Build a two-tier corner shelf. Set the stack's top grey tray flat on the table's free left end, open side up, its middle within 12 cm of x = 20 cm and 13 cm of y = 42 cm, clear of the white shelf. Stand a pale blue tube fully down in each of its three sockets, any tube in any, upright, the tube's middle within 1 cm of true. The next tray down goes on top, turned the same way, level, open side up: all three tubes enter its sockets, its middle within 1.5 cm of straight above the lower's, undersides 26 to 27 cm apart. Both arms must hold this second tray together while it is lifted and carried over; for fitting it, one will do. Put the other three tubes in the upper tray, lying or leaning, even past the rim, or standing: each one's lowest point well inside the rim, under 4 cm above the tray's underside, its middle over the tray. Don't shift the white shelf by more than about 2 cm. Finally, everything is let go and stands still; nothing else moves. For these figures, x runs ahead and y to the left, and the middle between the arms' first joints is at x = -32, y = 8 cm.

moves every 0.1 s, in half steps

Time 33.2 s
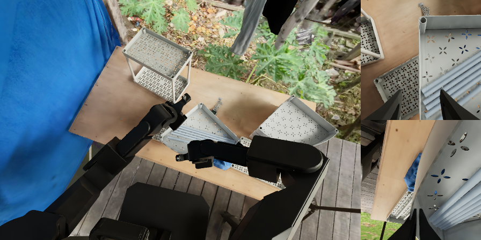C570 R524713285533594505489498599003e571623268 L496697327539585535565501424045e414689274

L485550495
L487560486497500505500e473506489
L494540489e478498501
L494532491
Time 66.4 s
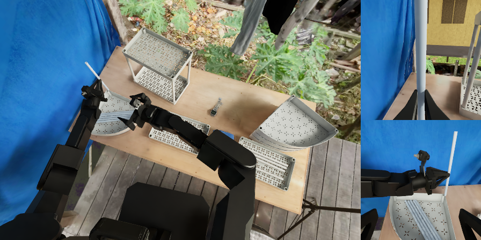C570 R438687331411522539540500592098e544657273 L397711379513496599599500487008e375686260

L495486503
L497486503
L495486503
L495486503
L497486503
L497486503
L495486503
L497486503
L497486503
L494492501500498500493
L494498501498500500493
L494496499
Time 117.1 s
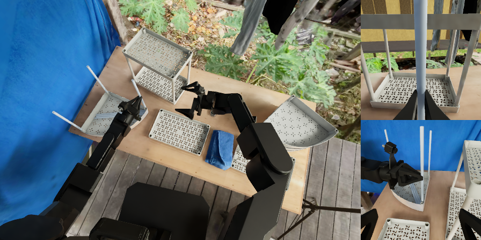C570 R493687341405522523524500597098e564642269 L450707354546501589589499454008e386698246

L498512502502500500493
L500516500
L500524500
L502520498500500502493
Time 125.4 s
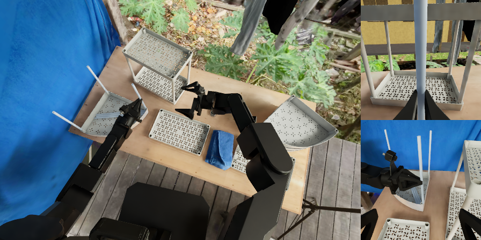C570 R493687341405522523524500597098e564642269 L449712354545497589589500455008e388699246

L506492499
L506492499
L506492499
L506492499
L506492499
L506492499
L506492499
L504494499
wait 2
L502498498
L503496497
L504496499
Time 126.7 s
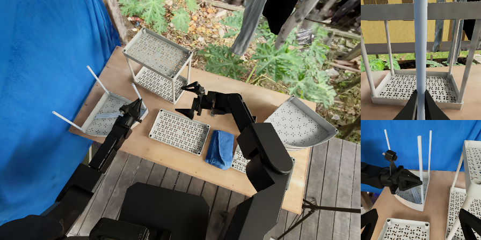C570 R493687341405522523524500597098e564642269 L449712354544498590590500456008e388699246

L504496499
L504496499
L504496499
L504496499
L504496499
L504496499
L504496499
L502496502
L502496502
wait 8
L502500500498500500493
L504502499
L504506499496502501493
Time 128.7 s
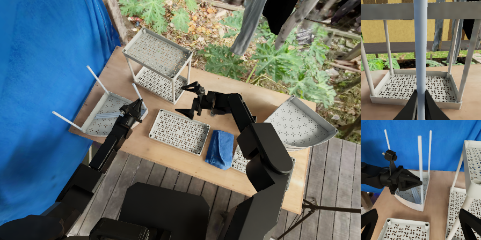C570 R493687341405522523524500597098e564642269 L449712354545500590590500455008e388699246

L502514500493502504493
L498510500495500503493
L498506500
hold
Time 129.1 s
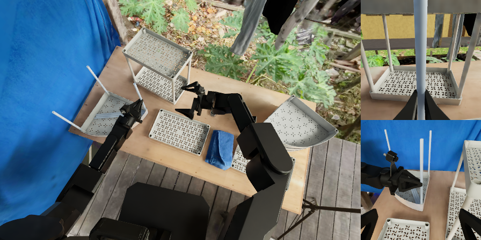C570 R493687341405522523524500597098e564642269 L449714353545503589590500455008e388699246

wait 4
L498502498
L498502498
hold
hold
L500508500
L500514500
L500518498
L500524498500500500493
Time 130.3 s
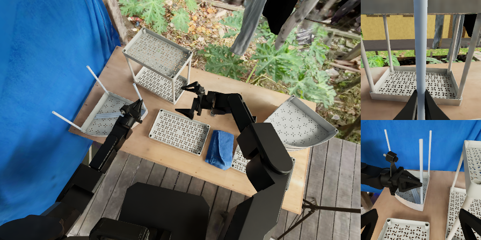C570 R493687341405522523524500597098e564642269 L449714353544501590590499456008e388699246

L500524498
L500530498
L502522498
L504516499
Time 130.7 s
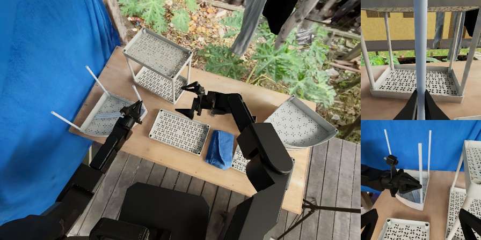C570 R493687341405522523524500597098e564642269 L448717353544501590590499456008e388699246

L506510499
L506508499
L506506499
L506506499
L506506499
L506506499
L506506499
L506506499
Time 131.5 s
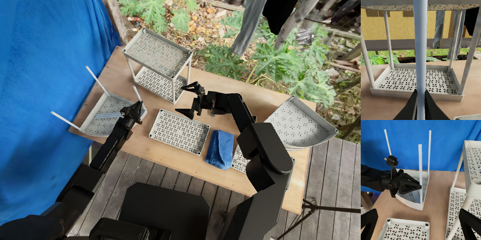C570 R493687341405522523524500597099e564642269 L448718353544501590590499456008e388699246

L506504499
L504500499
L504500501
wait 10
L500498500500500500540
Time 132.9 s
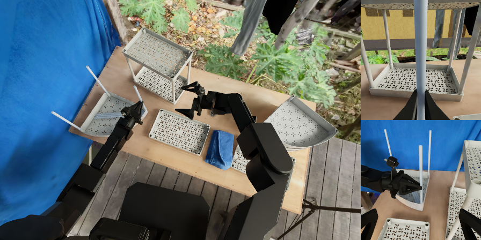C570 R493687341405522523524500597099e564642269 L449718353544501590590499456008e388699246

L500500500500500500540
L500498500502500500540
L498498500500500500528
L496500501500500500514
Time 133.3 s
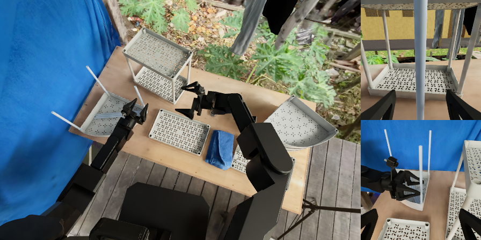C570 R493687341405522523524500597099e564642269 L450718353545501589589499455062e389699246

L496498501500500500505
L496500501
L496498501
L496498501
L492496493
L489496486
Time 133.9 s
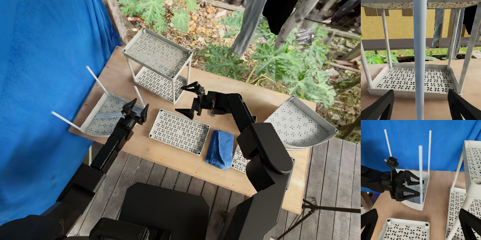C570 R493687341405522523524500597099e564642269 L450718353545502589589499455064e388699245

R526504488500498490495 L480496472
R555508478500496480495 L471496459
R576508471501496475495 L464496457
R574504474501496475495 L456492465
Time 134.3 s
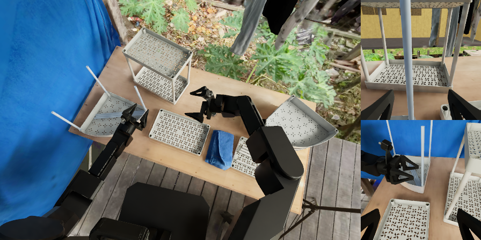C570 R505691336409535522523499597092e570640265 L449719345547502588588498453064e386700239

R562496472501492475495 L453486471503496503500
R557498471501492475495 L457488470501498504500
R562500472501494477495 L460490476498502509500
R565502470501494475495 L458490485494504511500
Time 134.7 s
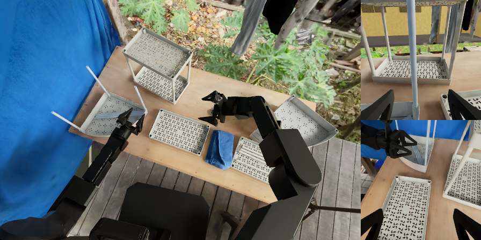C570 R518693331416551518519496598084e577634260 L445719340547506588588500453064e381699235

R565504472501494475495 L459486488495504513500
R564500472501492475495e529482473 L459488492495506515500
R564500472501494475495e527484474 L461492492492510518500
R559494479502496481495 L458492497490510521500
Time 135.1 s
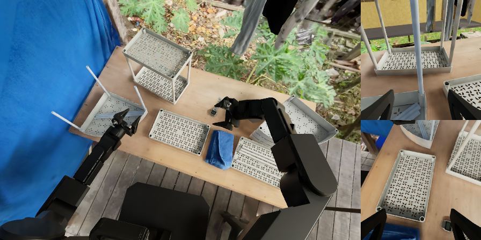C570 R532695324426566515514494599076e583630255 L440719339551519584584506447064e374695235

R564500474501494477495 L461488500492510520500
R562500476501494475495 L470486502492510520500
R564500472501494475495 L474484504492512520500
R564502472501494475495 L475480507494512518496
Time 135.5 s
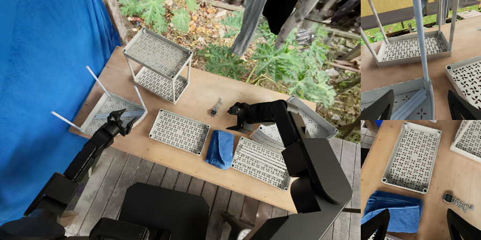C570 R546697319438578512510492599068e587626251 L436720338554533577579512439063e366690238

R564502472499494476495 L471484508494512520500
R562502472499494478495 L473486506492512520500
R562500474501494477495 L473486506492512520500
R564502472499494476495 L475484507492512520500
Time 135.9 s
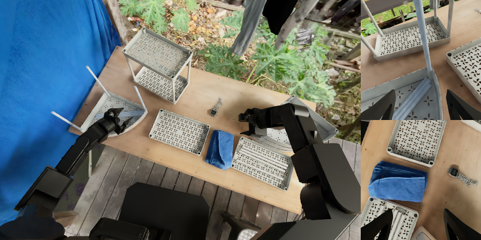C570 R560700314453588510505492600060e590623247 L433720339555547569571517431060e361685244

R564502474499494476495 L473486508492512518500
R563502478501494477495 L473486508492512518500
R564502476499494478495 L467494509491510523500
R567502477499494476495e508472488 L469494509490510521500
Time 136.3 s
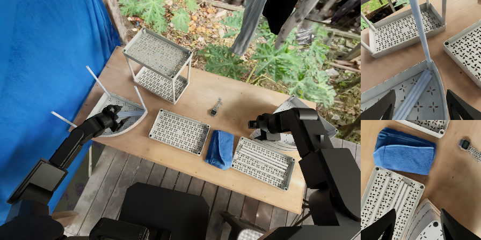C570 R575702308469595507501493600053e592620243 L431718339555559559561519423060e358680250

R566502482501494477495 L468498511490510521500
R568502483499494476495 L464502512491508523500
R568506481499496478495 L464500512488508521500
R569506487499496478495 L466502512488508521495
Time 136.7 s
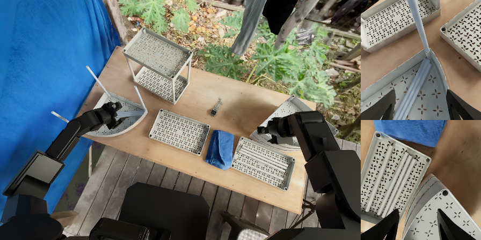C570 R589704305485599506495493600045e593616242 L428719340550572548551520417059e357675256

R573504486499496478495 L464502514490508521495
R574504490499496478495 L466504512490508519500
R550500493499500486495 L468502511493504514500
R551502491499502486495 L468502511493502514500
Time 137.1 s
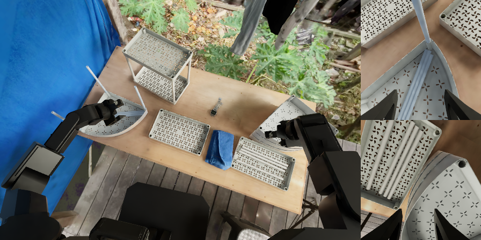C570 R600706303498600504491495599037e593615242 L426721341545580540543520412055e357671262

R566502492502498479500 L467508507490506519500
R581504487501498475500 L466506512490508519500
R553500491499500486500 L470500513496502511500
R551500491499502486500 L470504513494502511500
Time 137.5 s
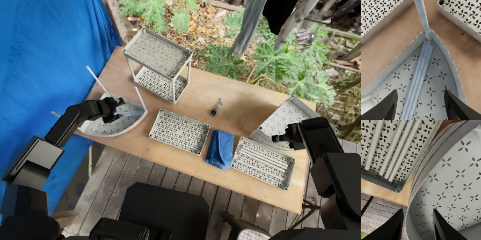C570 R611707300510599504488497599035e593615241 L424722342539586532536518408055e359668267

R565500496502498479500 L469510507489506517500
R578504489499498478500 L469506517491504516500
R551504489497500486500 L480502511496502509500
R551506489499500486500 L481508506494502510500
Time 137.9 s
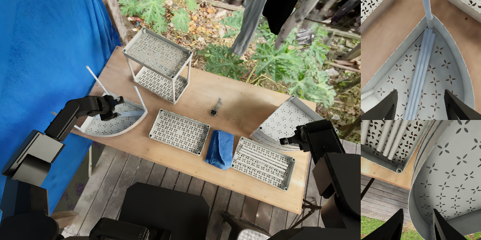C570 R623708300522597505486498599035e593616242 L420724343532591526530517406055e360665271

R562506493500496480500 L483514506491506514500
R576510484497498476500 L485512516491506514500
R546512486497500486500 L494506511493504508500
R515508493 L486518511489506515495
